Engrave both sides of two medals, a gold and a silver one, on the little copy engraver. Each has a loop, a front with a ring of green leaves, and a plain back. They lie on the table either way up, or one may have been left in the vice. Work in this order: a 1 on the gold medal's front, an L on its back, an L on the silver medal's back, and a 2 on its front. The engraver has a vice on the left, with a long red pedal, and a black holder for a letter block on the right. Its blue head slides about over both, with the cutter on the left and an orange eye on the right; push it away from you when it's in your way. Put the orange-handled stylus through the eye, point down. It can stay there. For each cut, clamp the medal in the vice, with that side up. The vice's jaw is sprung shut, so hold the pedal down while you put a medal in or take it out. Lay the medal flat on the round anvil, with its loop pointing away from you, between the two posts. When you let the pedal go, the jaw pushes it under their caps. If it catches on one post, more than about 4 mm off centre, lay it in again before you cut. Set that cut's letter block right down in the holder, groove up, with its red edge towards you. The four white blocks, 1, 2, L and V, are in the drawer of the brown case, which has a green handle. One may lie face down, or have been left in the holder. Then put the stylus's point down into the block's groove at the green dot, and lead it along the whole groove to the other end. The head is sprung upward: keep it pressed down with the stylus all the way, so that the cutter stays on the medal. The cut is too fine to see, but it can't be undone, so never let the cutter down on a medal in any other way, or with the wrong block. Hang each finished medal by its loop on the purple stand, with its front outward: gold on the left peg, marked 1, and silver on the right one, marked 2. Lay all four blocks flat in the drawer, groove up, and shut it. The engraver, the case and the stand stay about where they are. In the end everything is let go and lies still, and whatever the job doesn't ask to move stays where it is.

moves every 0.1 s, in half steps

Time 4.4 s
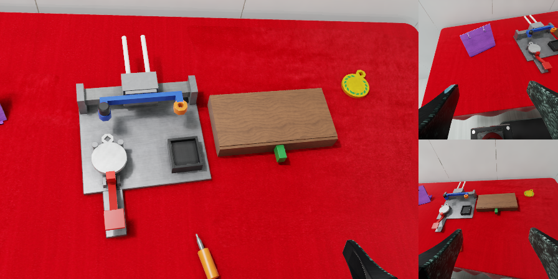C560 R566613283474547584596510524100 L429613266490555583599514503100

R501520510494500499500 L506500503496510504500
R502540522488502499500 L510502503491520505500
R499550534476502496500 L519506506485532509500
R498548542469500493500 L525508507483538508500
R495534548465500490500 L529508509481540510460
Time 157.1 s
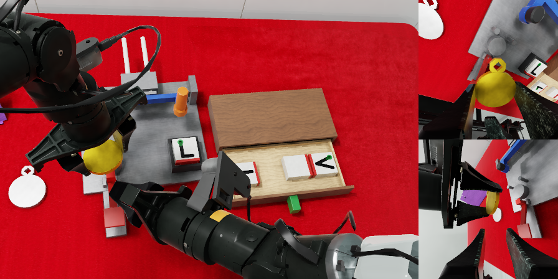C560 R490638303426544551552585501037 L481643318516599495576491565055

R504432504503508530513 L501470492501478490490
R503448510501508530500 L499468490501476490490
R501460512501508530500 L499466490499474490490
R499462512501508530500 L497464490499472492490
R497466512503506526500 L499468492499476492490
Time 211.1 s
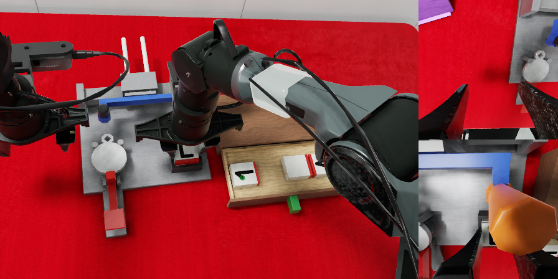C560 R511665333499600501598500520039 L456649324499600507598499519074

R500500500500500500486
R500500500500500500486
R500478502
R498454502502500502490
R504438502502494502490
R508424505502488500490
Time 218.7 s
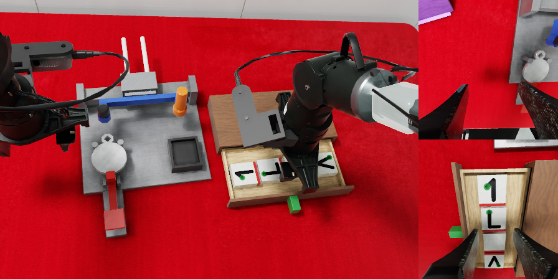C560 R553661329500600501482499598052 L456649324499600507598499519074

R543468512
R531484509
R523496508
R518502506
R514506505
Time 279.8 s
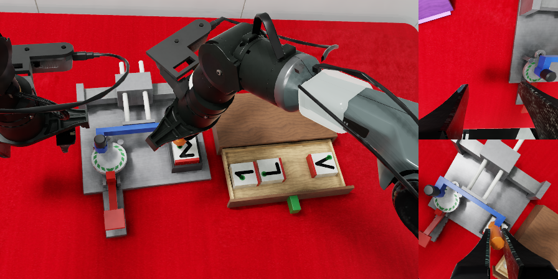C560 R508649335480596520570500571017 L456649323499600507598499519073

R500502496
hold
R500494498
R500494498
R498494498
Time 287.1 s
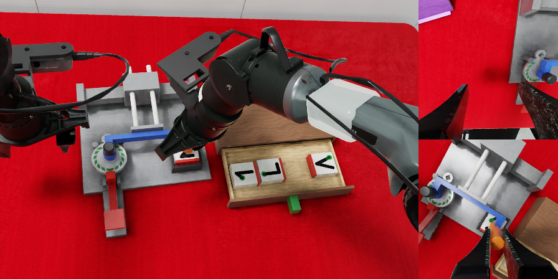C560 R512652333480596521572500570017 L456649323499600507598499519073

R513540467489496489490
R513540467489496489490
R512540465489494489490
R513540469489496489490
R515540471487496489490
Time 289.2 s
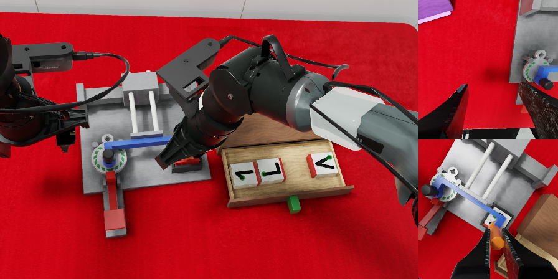C560 R512652331480596520571500571017 L456649323499600507598499519073

R542540484489506491490
R538540484487504491490
R532540483487504489490
R528538483487502489490
R526538481487502489490
R526540481487500489490
R526540481487500489490
R526540481487500489490
R526538481487502489490
R526538481487502489490
R522530484487502491490
R520522486489500491490
R515512491493500493490
R508502497494500495490
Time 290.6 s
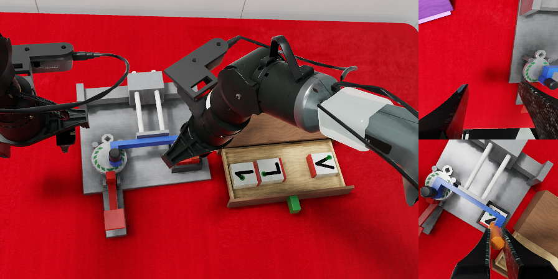C560 R514652331480596521572500569017 L456649323499600507598499519073

R504492500496500498490
R500484504500500500490
R497476506
R497470506502500502490
R498474504
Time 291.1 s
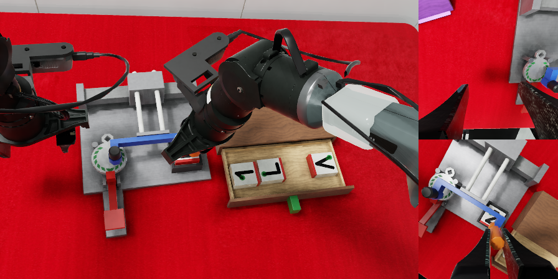C560 R514649331480596521572500569017 L456649323499600507598499519073

R500484500500500500490
R500492500
R500494502
R494492521498502498490
R488488541498504498490
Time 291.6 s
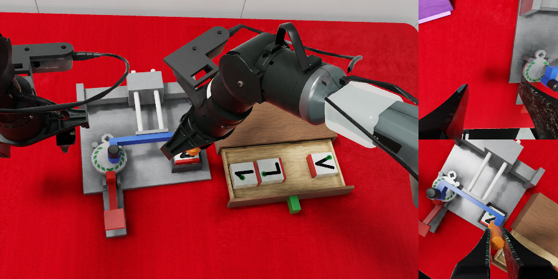C560 R513646332480596521572500569017 L456649323499600507598499519073

R482492562498506498490
R482500579498508498490
R490506559498508500490
R492512556498506500490
R490516555498506498490
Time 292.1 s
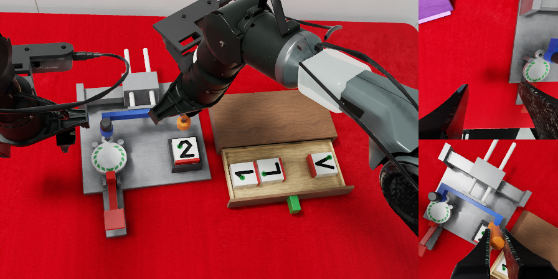C560 R509645344481596522575500566017 L456649323499600507598499519073

R491524547498506498490
R494528536500504500490
R500524520
R502516516
R503508514
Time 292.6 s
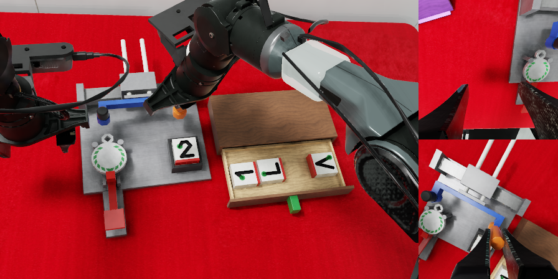C560 R508649348482596521576500565017 L456649323499600507598499519073

R503506512
R503506512
R503506512
R501506510500502500519
R501504506500502500519
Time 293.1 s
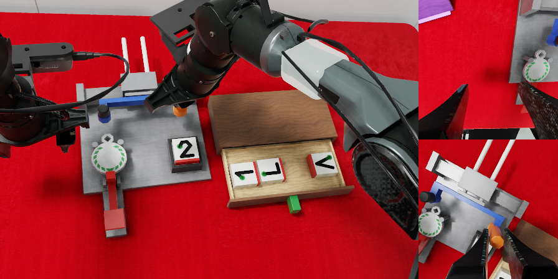C560 R508649350482596522576500565028 L456649323499600507598499519073

R500500502500500500513
hold
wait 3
R505476490
R508452483498500500500
R498438462501496508500
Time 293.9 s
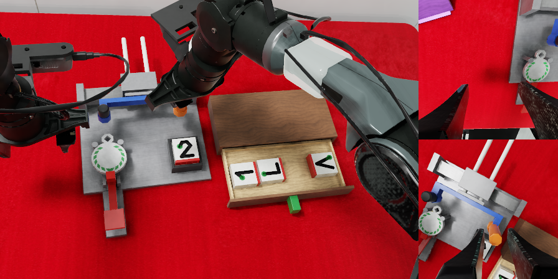C560 R509646349481596522576500565035 L456649323499600507598499519073

R485432446506492519500
R471452429511488527500
R458476417515488534500
R463490434513490527500
R462498436513490525500
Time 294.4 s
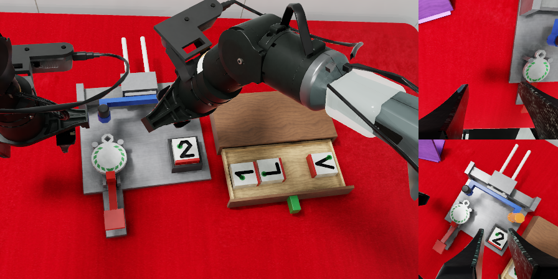C560 R504639337464589528572507569035 L456649323499600507598499519073

R461502432515490528500
R461504430515492528500
R457508427515492526464
R457510425517492526464
R459512425517492526480
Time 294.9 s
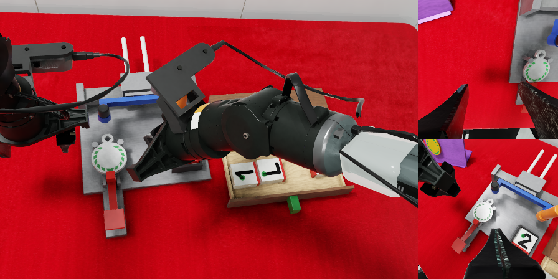C560 R496642323448578535566511574000 L456649323499600507598499519073

R461518426518492522500
R461524428518492518500
R463530428519492514500
R475520449513494511500
R479532454515496508500 L518502506
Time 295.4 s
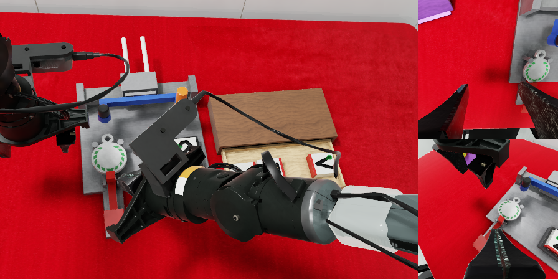C560 R489647310438567540560509579000 L456649323499600507598499519073

R479546450518494504500 L537504512500502502500
R479550448518494502500 L545506515
R484550462516496500500 L565510515
R486548478512498497500 L575512514
R489544485511498495500 L577512514
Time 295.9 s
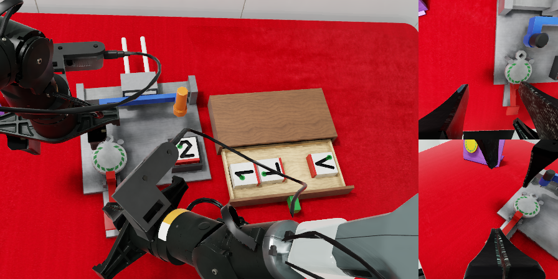C560 R484656302436562545558501582000 L468650326500600507598499518073

R497540490507498495500 L565518513
R501532490505498494500 L551524511
R503526490503498494500 L539526508500498500500
R505522490 L531524507
R505520492 L527520509
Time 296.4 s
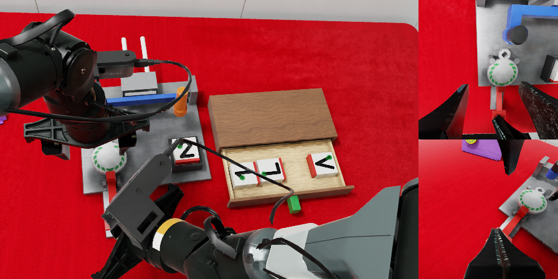C560 R484661302437563546557498582000 L476654326499600505598500519073

R505518492502498496500 L527516513
R505514492 L523512512
R507518491 L519512512
R509524493501500494500 L517514512
R511530493499500492500 L517518514
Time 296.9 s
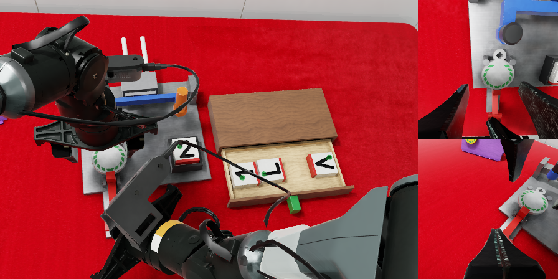C560 R483662302437562547557496582000 L479656326499600504598500519073

R513530493499500492500 L517518514
R513524493499500494500 L513512513
R511518493499500494500 L511506511
R511516493 L511504511
R511516493 L509504511
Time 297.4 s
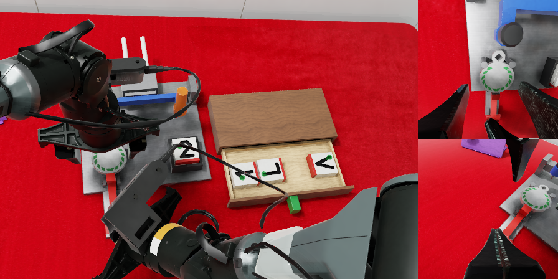C560 R483664301438563547557495582000 L480658327499600504598500519073

R511516493 L509504511
R511514495 L507502507
R509512495 L506502505
R509510495
R506506497
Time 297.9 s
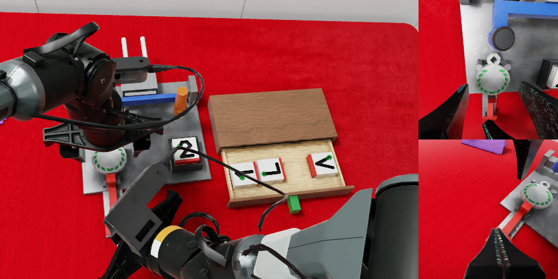C560 R484665301439564546557495582000 L481659328500600506598499519073

R504504498
hold
hold
L496510496
L495522491498500502500
L495530493
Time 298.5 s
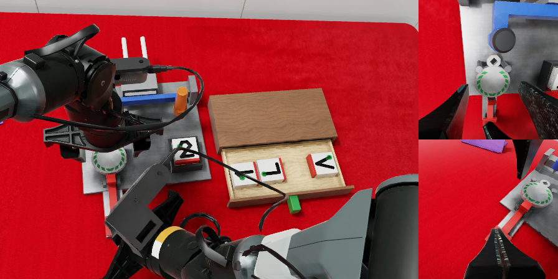C560 R484666301439564546557494582000 L481660328500600507598499519073

L497534494
L498528498
L500522500500500500500
L500512498
L498508498
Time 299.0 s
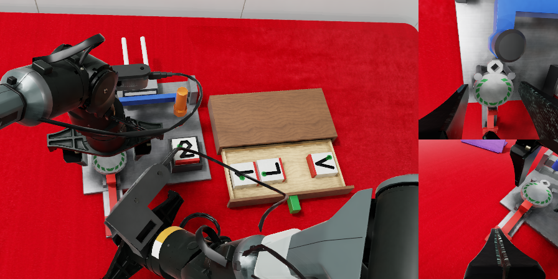C560 R484666301439564546557494582000 L481664329500600507598499519073

L497506494
L497506494
L497506492
L497506492
L497504494
L498502496
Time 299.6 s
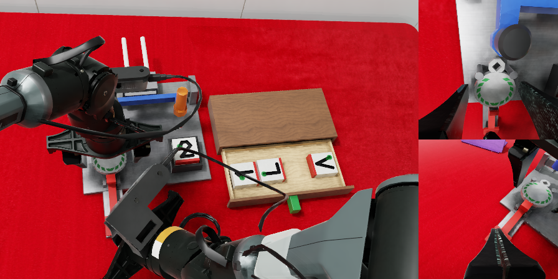C560 R484666301439564546557494582000 L481664328499600506598500519073

L500500500500500500468
L500500500500500500468
L500500500500500500482
L500500500500500500487
L500500500500500500487
L500500500500500500487
L498496502490498497490
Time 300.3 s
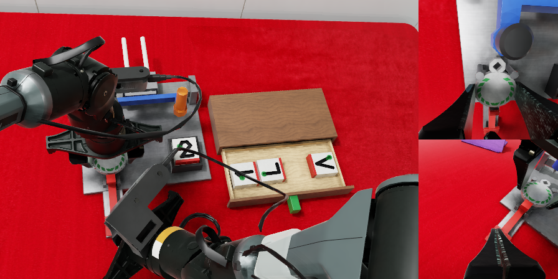C560 R484666301439564546557494582000 L481664328499600506598500519055

L496490502479498494490
L498488500475500493490
L500488496475500493490
L503480486484500496490
L508472477490500497490
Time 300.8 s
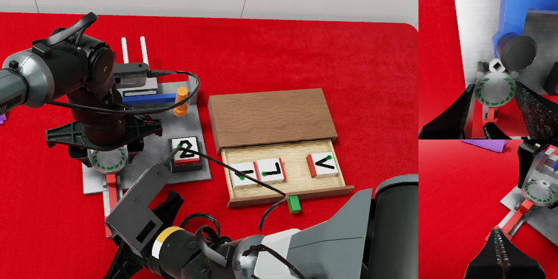C560 R484666301439564546557494582000 L481664328501600494598500520055

L509468475
L506464479
R504486504498502502500 L497462492507498489490
R505472511498502504500 L485462507516494482490
R503450512495504510500 L471462513527488475490
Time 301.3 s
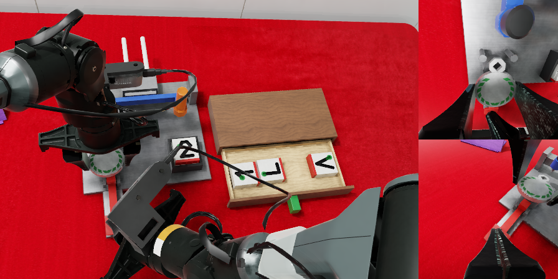C560 R485664301439565546557496582000 L480659324506600496598495521055

R497432514494502516500 L457462524535484471490
R498424518488506517500 L447466527541480474490
R502424522480508514500 L445468527543478476490
R511434533473512509500 L441472528544478480490
R516438544469516509500 L439474528546476485490
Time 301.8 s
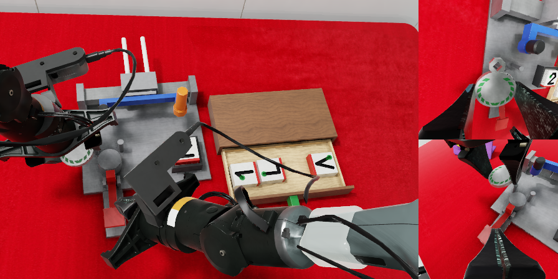C560 R489655305440569540564512576000 L468655327519595523592474530055

R523448551468520503540 L435476530547476491490
R527456553468522499540 L430476531549476497490
R529466553471522493540 L428476531550476503490
R533474556469522489521 L424478532549476509490
R535476556471522485507 L427478531547478515490
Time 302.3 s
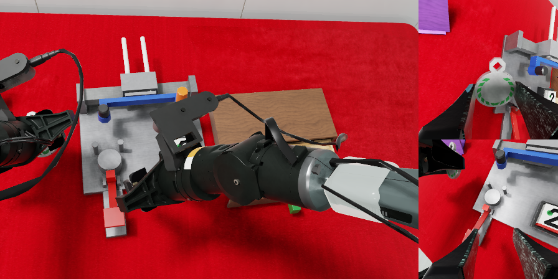C560 R497651315451582529578526558052 L455654330513583554587465534055

R535480556474522483500 L429478529544480519490
R535486554474522479500 L429486527542482526490
R537488556474522477500 L425492527537482532490
R537490556476524475500 L425494527533482535490
R537492554479524474500 L427496525530482539490
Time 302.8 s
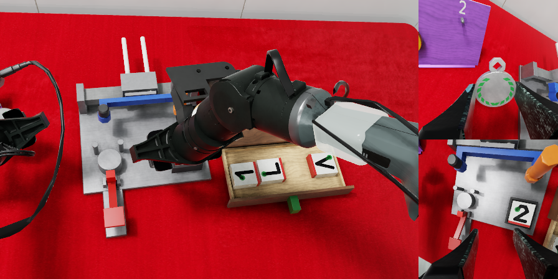C560 R505652325471594516590522538052 L441653334491568573589473536055

R533496550481522470500 L431496525526484541490
R530498545483522470500 L433496525524484543490
R519494534492514479500 L454494517517488530490
R513498527494512481500 L464494520513490527490
R508502525496510483500 L470494523511490525490
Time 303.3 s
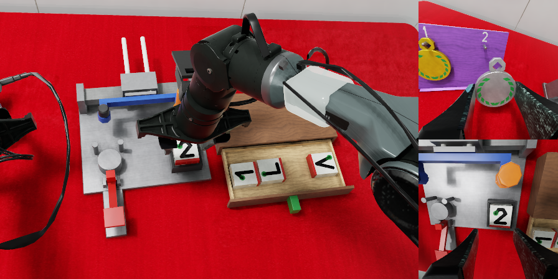C560 R510654330490599505597508524052 L431654338471554579591489541055

R505504527496508483500 L471494527511490525490
R504498522497506488500 L477490526512492519490
R500498518501504494500 L482492522509494511490
R498498516504502496500 L486496519507494507490
R496502516504502498500 L486498519505494507490
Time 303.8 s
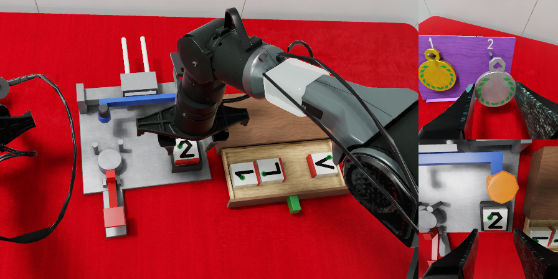C560 R512658331498600500598502520052 L428656341463548580590497543055

R494502516 L486500519505494507490
R492502515504500498500 L484500516505494507490
R492500515 L484498514505494507490
R492494515 L485494513504496504490
R492490515506500503500 L487490511504496502490
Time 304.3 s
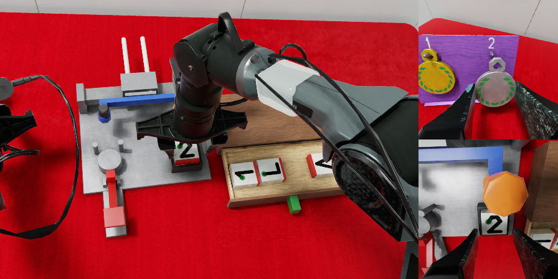C560 R512661331501600498598500519052 L427657342461546580590500544055

R492486515508500503500 L489490509
R492486515508500503500 L491490509
R492486515508500503500 L491490507
R492486515508498503500 L491490507
R492486515506498503500 L491492505
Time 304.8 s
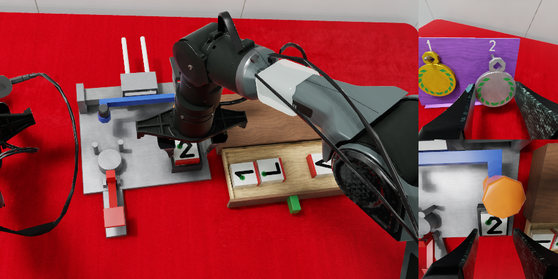C560 R512660332501600499598500519052 L426657343460546580589500545055

R493488511 L494494503
R495492506 L496496502
R498496502 L498498502
hold
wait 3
R500516498 L499504506
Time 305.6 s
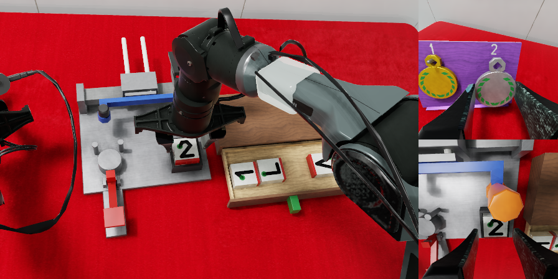C560 R511659333500600501598500519052 L425656344459545580589499546055

R500530498 L497506514500498500490
R500536498 L497506512
R500538498 L499504506
R502530496 L500504500
R502522496 L500504498
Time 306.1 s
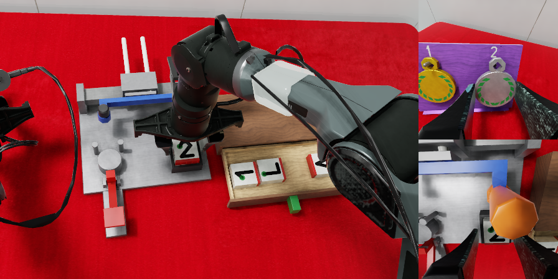C560 R511663334499600501598501519052 L425657345458544580588499547055

R504518496 L500504498
R504516496 L500504498
R505516494 L498506504
R505516494 L495510510500498498490
R502512496 L495510514
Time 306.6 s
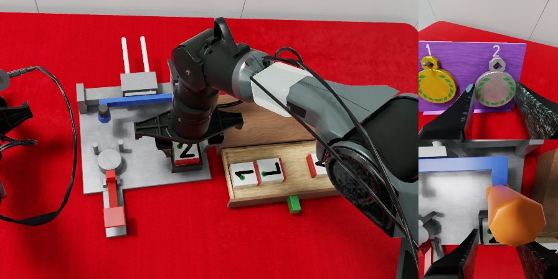C560 R511664333500600500598500519052 L424658346457545579588500548055

R502508498 L494510516500496498490
R500502500500500500472 L499506512
R500500500500500500472 L501504506
R500500500500500500486
R500500500500500500486
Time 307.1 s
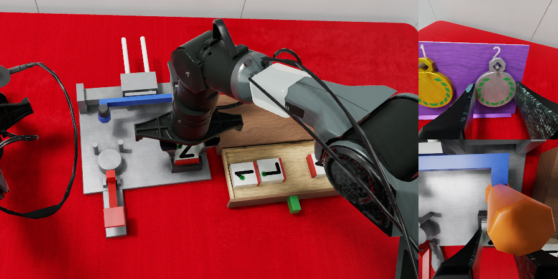C560 R511665333500600500598500519039 L424659348457544579587499548055

R500500500500500500486
R500476500
R498454502502500502490
R502436500502494502490
R506422501502486502490
R522434496500472500490
R539448492498464498490
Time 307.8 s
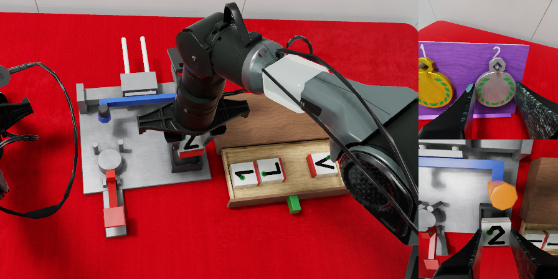C560 R513655333499600501596500528039 L424659348457544579587499549055

R547462497502458498490
R550472499504454500490
R552478499502452500490
R554482500502452498490
R554484500504452500490
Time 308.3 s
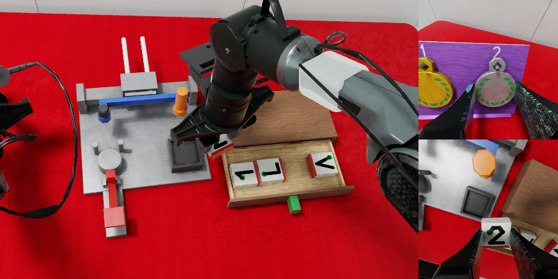C560 R524652332500600500582500557039 L424659348457544579587499549055

R554486500504452500490
R554486500504452500490
R554488501504452500490
R554490501504452500490
R554492500504450498490
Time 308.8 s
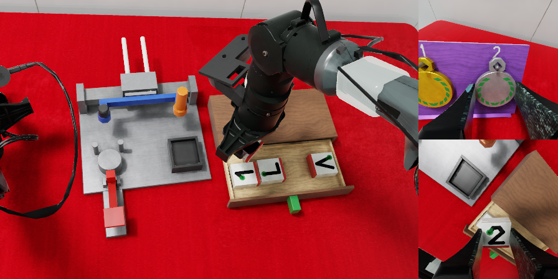C560 R535651331500600500559500581039 L424659348457545578587499549055

R554494500504450498490
R554494500502452498490
R554496501502452500490
R554496501502452500490
R552498501504452500490
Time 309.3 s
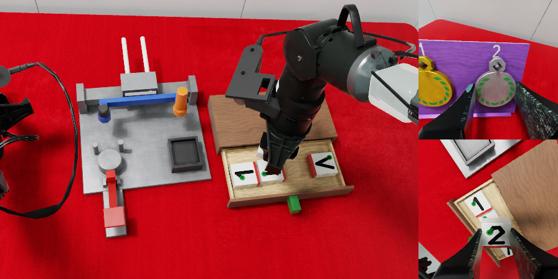C560 R547652330500600499529501596039 L424659348457545578587499548055

R552500499504452500490
R552504499504452500490
R550508499502452498490
R532504501502466500490
R524510502502472500490
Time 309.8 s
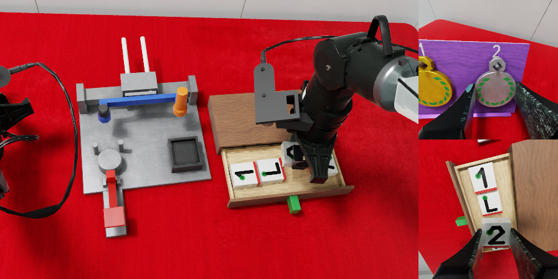C560 R557655330501600499500501600039 L424659348457545578587499548055

R520514502502476500490
R520516500500476500490
R518516500500480500490
R512516499500486500490
R508518501500490500490
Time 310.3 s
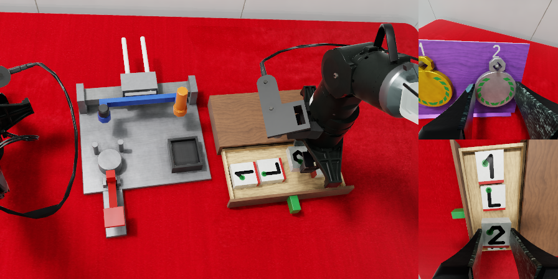C560 R560658330500600500486500599039 L424659348457545578587499548055

R506518501500494500490
R506518501500494500490
R504518498
R504512498
R502506500
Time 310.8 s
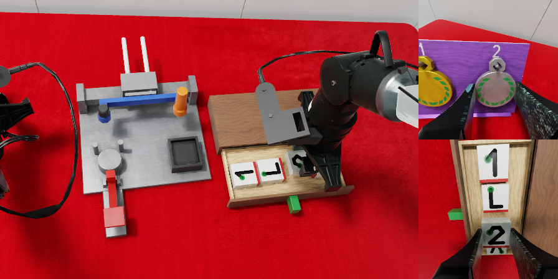C560 R561661330500600500484500599039 L424659348457545578587499549055

hold
hold
hold
R502506500 L498498500500500500520
R502510500 L500498500500500500520
R500514500 L512490483500506500513
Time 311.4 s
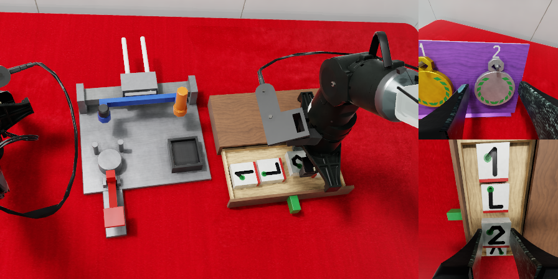C560 R561662330500600500483500599039 L424659348457545578587499549073

R500514500 L525482468498510498500
R500510500 L534472447498514498500
R500506500 L541464436498518498500
L531472449498514498500
L525474454498512498500
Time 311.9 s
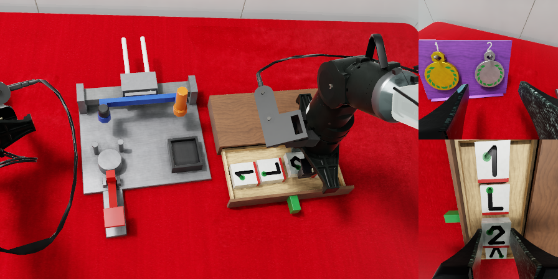C560 R561663330500600500483500599039 L429652338463545582591498542073

L523474456500512498500
L518482466498510498500
L510494481498506500500
L505502490
R500510500 L505504492
